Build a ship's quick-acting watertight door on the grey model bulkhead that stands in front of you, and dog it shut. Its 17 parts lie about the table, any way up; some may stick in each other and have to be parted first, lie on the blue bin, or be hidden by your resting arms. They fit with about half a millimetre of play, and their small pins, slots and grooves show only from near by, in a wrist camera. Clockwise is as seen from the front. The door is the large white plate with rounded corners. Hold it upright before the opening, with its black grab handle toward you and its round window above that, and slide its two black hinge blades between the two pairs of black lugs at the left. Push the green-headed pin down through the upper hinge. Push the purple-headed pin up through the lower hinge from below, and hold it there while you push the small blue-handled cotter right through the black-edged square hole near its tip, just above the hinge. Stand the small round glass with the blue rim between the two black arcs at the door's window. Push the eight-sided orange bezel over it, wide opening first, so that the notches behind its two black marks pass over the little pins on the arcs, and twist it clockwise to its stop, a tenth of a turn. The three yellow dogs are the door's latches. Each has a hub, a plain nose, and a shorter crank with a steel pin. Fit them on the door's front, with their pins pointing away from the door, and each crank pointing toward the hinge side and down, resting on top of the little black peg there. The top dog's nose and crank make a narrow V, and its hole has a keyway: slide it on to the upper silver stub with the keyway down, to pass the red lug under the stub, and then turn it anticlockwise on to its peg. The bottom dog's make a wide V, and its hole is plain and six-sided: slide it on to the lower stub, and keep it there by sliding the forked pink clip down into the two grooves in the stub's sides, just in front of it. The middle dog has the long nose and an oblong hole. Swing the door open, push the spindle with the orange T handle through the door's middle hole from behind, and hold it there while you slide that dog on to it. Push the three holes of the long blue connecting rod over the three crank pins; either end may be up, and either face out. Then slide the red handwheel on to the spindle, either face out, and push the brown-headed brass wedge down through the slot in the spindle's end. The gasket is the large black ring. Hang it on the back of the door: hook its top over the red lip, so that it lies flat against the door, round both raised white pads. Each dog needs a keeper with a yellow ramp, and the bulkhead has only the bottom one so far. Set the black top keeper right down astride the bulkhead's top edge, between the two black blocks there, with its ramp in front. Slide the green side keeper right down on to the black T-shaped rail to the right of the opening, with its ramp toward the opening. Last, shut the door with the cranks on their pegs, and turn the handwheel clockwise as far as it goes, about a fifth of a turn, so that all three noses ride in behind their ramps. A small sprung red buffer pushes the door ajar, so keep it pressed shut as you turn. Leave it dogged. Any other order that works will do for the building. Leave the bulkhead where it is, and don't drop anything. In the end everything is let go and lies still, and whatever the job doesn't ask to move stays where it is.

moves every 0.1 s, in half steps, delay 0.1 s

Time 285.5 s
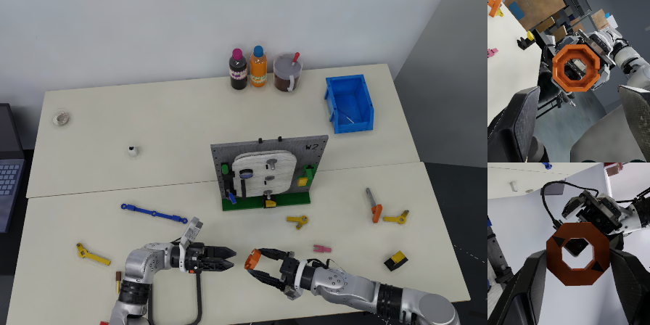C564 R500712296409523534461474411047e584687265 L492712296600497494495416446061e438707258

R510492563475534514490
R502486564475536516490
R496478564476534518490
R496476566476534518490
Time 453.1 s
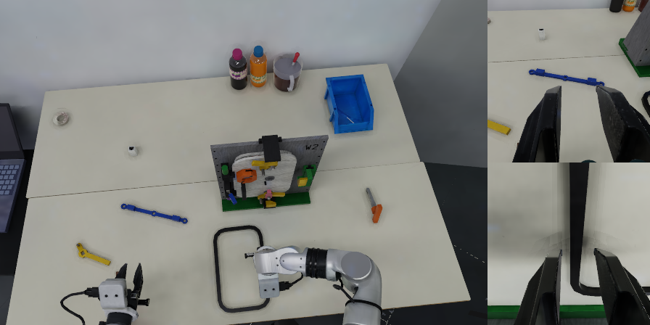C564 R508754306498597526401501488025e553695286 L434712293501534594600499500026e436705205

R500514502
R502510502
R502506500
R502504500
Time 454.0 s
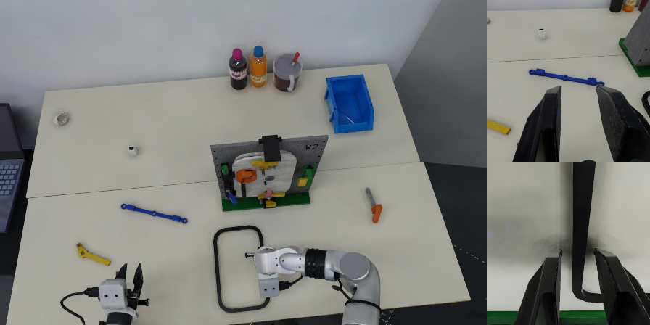C564 R508756307498597526401501489025e553696286 L434712293501534594600499500026e436705205

R500500500500498500475
R500500500500500500475
R500500500500500500489
R500500500500500500492
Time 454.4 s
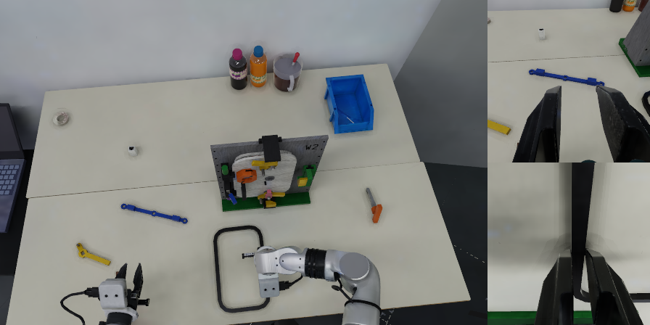C564 R508756307498597526401501488009e553696286 L434712293501534594600499500026e436705205

R500500500500500500492
R500500500500500500492
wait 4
R500484500
R500470500
R500456500
R496452500
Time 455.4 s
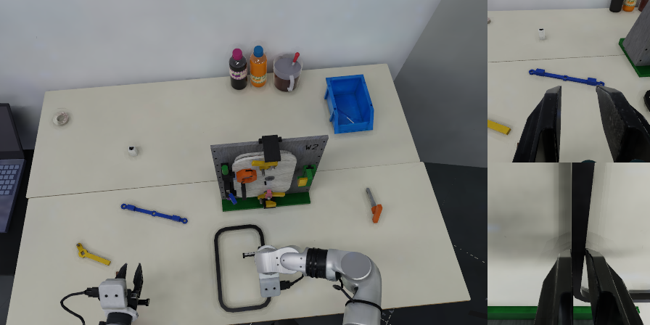C564 R509753307498596527401501488010e554694286 L434712293501534594600499500026e436705205

R496468500
R494484499
R496492500
R498492502
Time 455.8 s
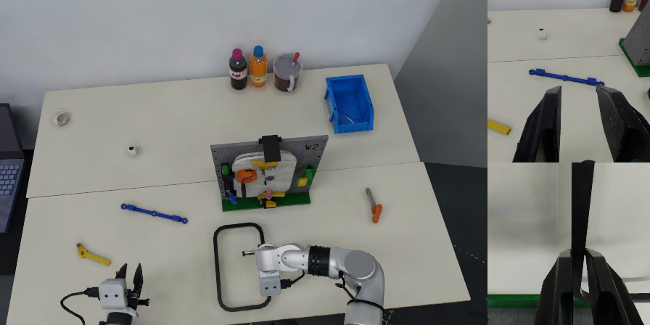C564 R509750307498596526401501488010e554692286 L434712293501534594600499500026e436705205

R496494502
R498494502
R498496502
R498496500
hold
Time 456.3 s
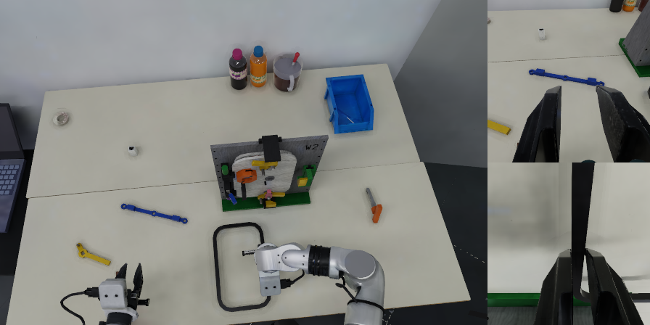C564 R508749307498596526401501488010e554692286 L434712293501534594600499500026e436705205

hold
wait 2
R528490496490508497492
R557480493480516496492
R559478489478516496492
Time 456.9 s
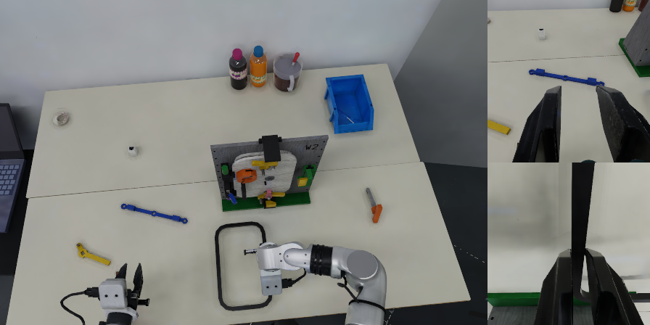C564 R512748307499597524400501492010e556691286 L434712293501534594600499500026e436705205

R556472481476520502492
R556466477471524506492
R536474481479518506492e531468487
R526474476479518510492e529468485
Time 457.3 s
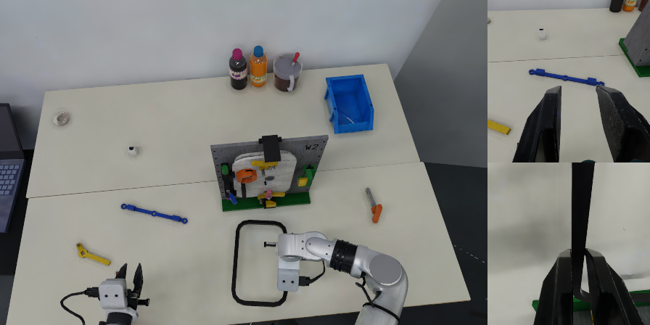C564 R523742305502599510400501506010e565686283 L434712293501534594600499500026e436705205

R530470475477524514492
R537466469472532518492
R525462468472532522492
R519462472476532524492 L525498516502498500500
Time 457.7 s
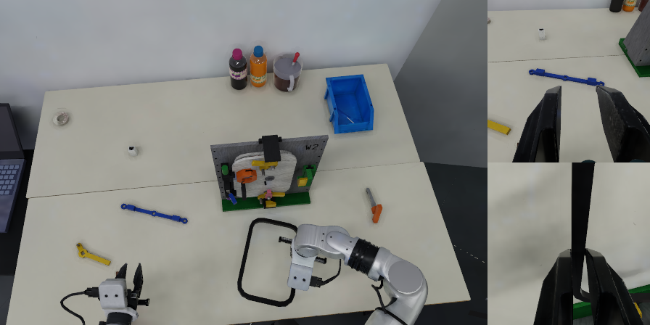C564 R529736302494600499403495523010e571681279 L434712293501534594600499500026e436705206

R514464473476532524492 L549496532502496498500
R508476481482522517492 L552498529
R504478482482520517492 L556508527498498498500
R505476484482524519492e518482478 L559508531e479500552
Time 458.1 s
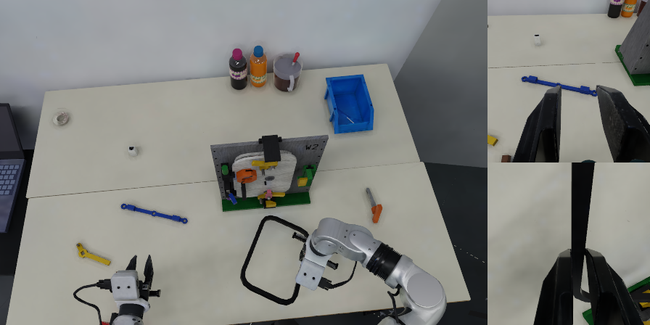C564 R532730298480597489410486541010e577678273 L440712299497532595600499504026e433706212

R507480487485524515492e516480479 L558504527e482498549
R505480488484524517492 L556508527500498498500
R505482484482526519492 L561508534
R505482490484524517492 L558506529
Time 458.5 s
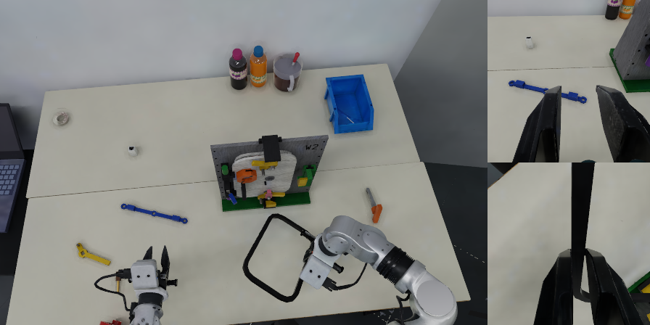C564 R534726296471595486417482553010e579675270 L449711304496531595600499504026e431707221

R501484492484524517492 L558514527496498500500
R501482494484524517492 L561512532
R505480494484526517492 L565506536500498500500
R502482496484524517492 L563520534
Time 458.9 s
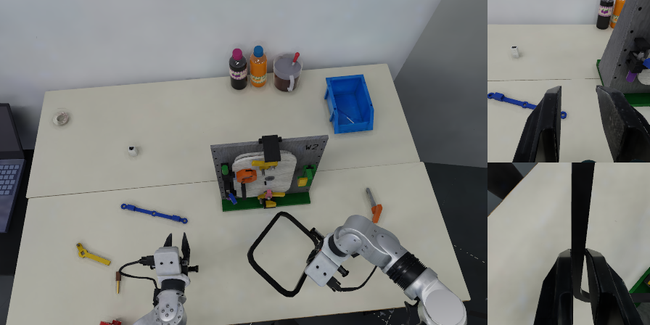C564 R534722295461590484427480565010e582674266 L460710311496528596600498505026e432711236

R504482498484524517492 L567516536498498504500
R504482498484524517492 L569510540500496504500
R506482503484526517492 L567508542501496506500
R508484505484528519492 L567504542501496506500
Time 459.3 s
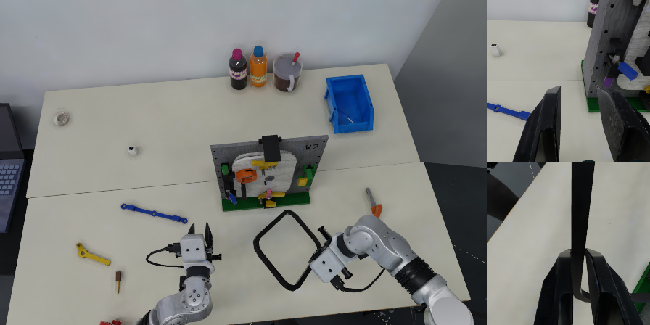C564 R535718294451585483438479575010e584673263 L472712317495530595600496506026e440716251

R508484505484528519492 L567500542503496506500
R507484509484528519492 L566498544505496507500
R507486511484526519492 L566496546505496507500
R509488511484526517492 L564492544508496505500
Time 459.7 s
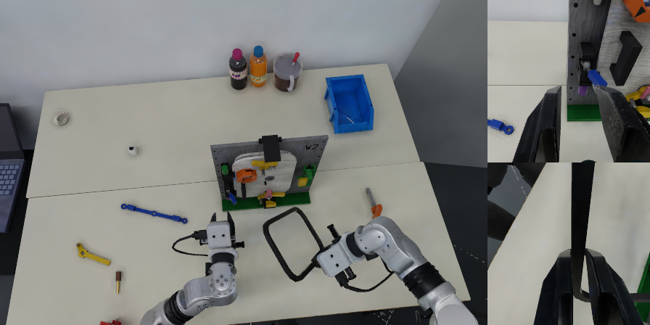C564 R536715294440578484451480585010e585673260 L484714325493530595600498508026e452719261

R513488515482532519492 L569490542508496503500
R515488517480534520492 L565488540508496503500e574498529
R511492515482526517492 L548486530508498505500e557498519
R514494519482526519492 L525484516508500505500
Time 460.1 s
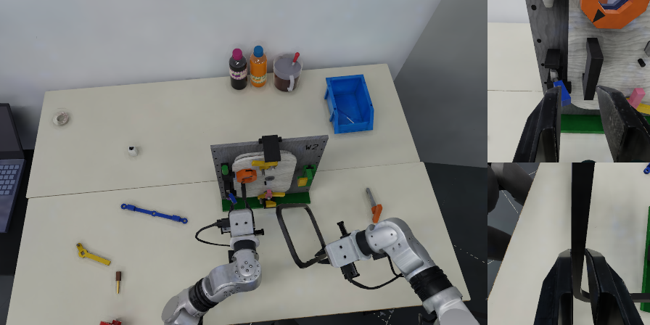C564 R537713296430571487467484593010e586673259 L495715331490530595599498511026e462719267

R518496524480532522492 L505478508508500505500
R523498530480536524492 L510476503508502501500
R523498532482534522492 L510478503508504501500
R522500528488528517492 L512478503508504501500
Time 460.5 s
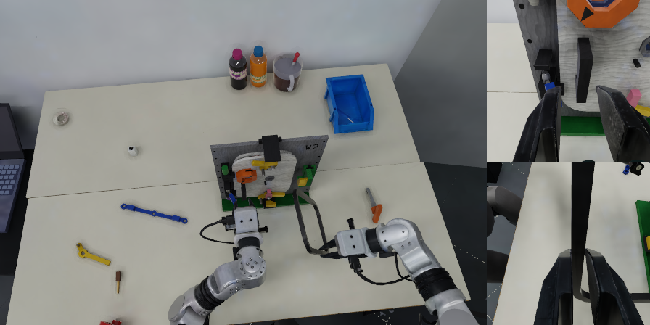C564 R540712300420559494487492599010e586674258 L496716332489530595599500512026e466719267

R518504524491522515492 L512478501508504501500e518504500
R516508520493518511492 L510482501e518506498
R516508520493516509492 L504488500
R515508517493516509492 L500494500
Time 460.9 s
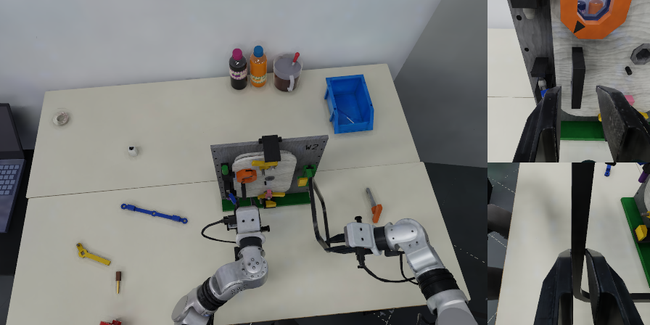C564 R542712303416554500497496600010e586675258 L497713333490527596599500511026e467719267

R515508517493514509492
R517508516493516509492
R513508513495512506492
R511506509498508504492 Le512506495
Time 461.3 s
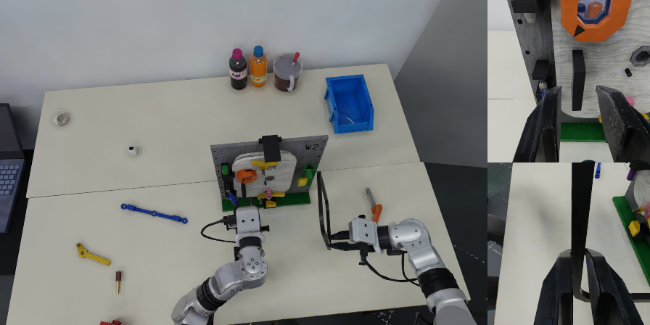C564 R543713305414550503503499600010e586676259 L497713333490526596599500511026e467720267

R507504507 Le512506495
R506506503
R506506503
R506506503
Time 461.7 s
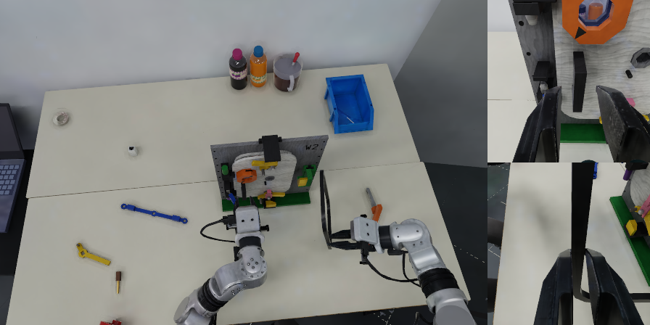C564 R544713306413549504504499600010e586676259 L496712333489526596599500511026e468720266

R506504503
hold
hold
hold
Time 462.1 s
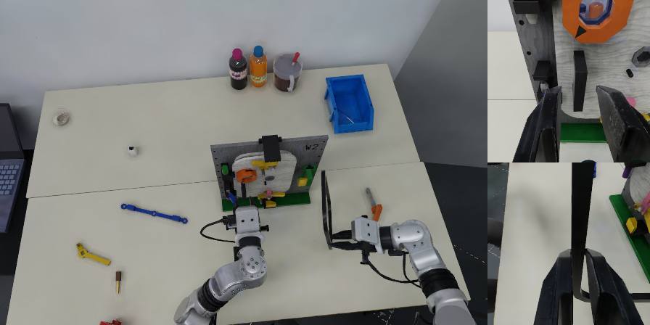C564 R544713306413549505505500600010e586676259 L496713333489526596599500511026e468720266

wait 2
L501504512
L502508522
L497510530
L498506528
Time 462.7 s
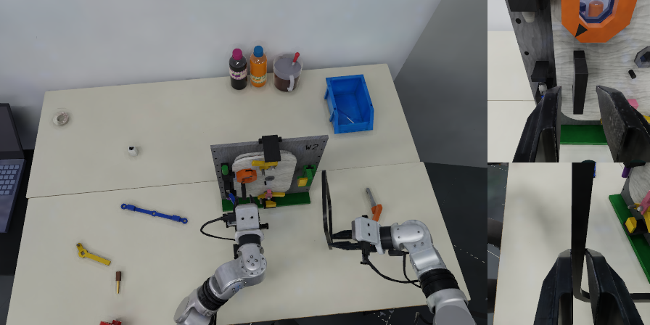C564 R544713306413549505506500600010e586676259 L496714335489526596599500511026e468720266

L498504522
L499502514
L499500514
L499500516
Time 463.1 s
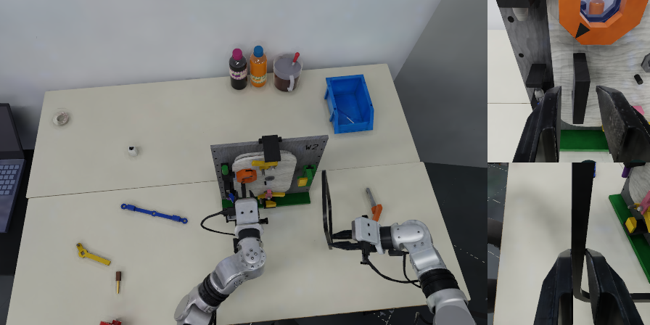C564 R544713306413549505506500600010e586676259 L496715338490527596599500511026e469719267

L498500518
L496500518
L499498512
L499496508
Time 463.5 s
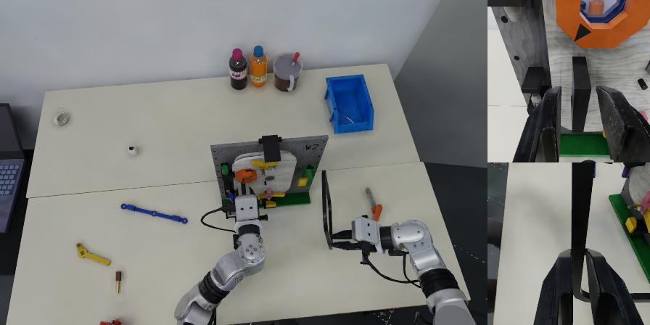C564 R544713306413549505506500600010e586676259 L496716340490527596599500510026e469718268

L500494504
L500494502
L500494502
L500494502
L500496502
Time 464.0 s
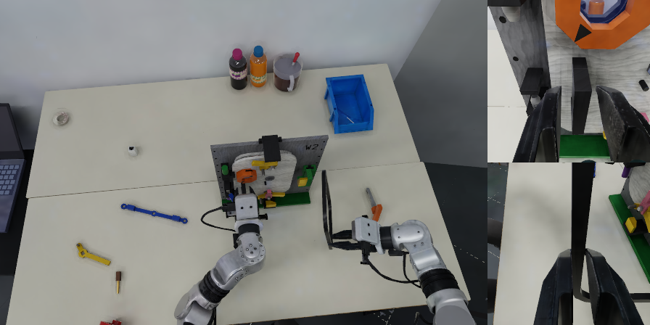C564 R544713306413549505506500600010e586676259 L496716341490527596599500510026e469718268

hold
hold
L500500500498500500473
L500498500498500500473
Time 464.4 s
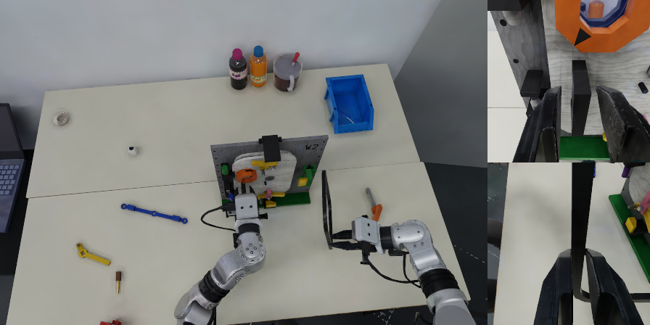C564 R544713306413549505506500600010e586676259 L496715341490526596599499510020e469718268

L500500500498500500487
L502502500498500500491
L500500500500500500491
L500500500500500500491
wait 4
L498500496500516500491
L497500490500532500491
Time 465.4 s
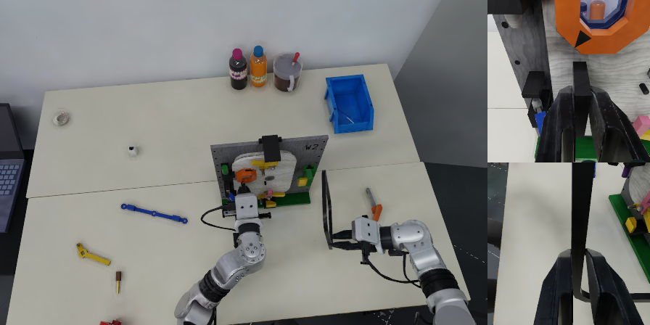C564 R544713306413549505506500600010e586676259 L496715341490527596599500510010e468718268

L499500484500544500491
L499500484500544500491
L497500484500544500491
L493502485500542500491
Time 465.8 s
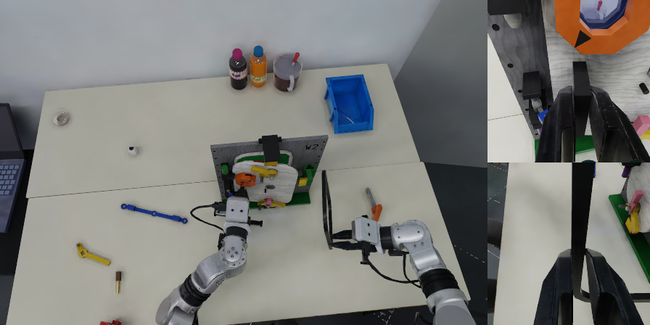C564 R544713306413549505506500600010e586676259 L495715338517526595598500482010e456717265

L495500486500544500491
L491500485500542500491
L491502485498544500491
L491502487498544500491
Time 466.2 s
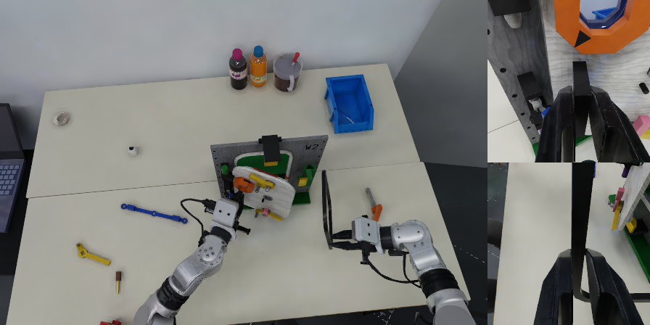C564 R544713306413549505506500600010e586676259 L494715336539527588591501459010e447714263

L487502489500542500491
L489502489500544498491
L487502491500544498491
L487502491500544500491
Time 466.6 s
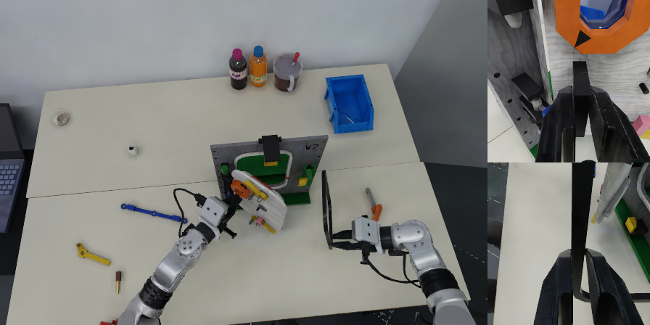C564 R544713306413549505506500600010e586676259 L493715334561527574577500437010e441709261

L485502493500544500491
L483502492500544500491
L482502494500544500491
L482500494500544500491
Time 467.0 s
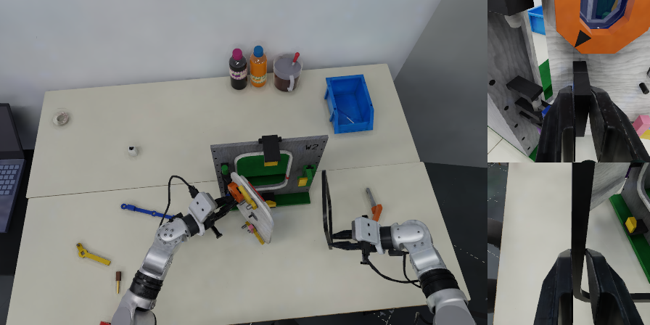C564 R544713306413549505506500600010e586676259 L490715333579527555557500418010e441705263

L482502496500538500491
L484502499500536500491
L488502499502530498491
L486502501502524500491
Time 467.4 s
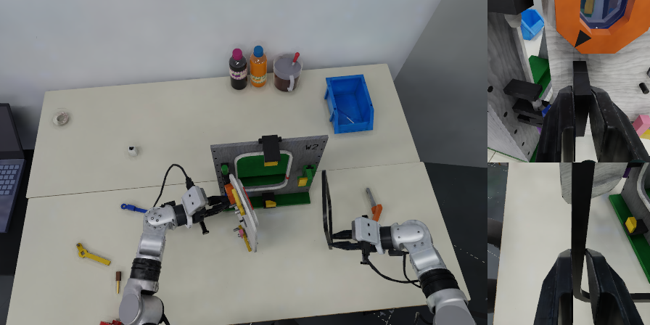C564 R544713306413549505506500600010e586676259 L488715332590527534535499406010e445702269

L492502499502512500491
L494502501
hold
hold
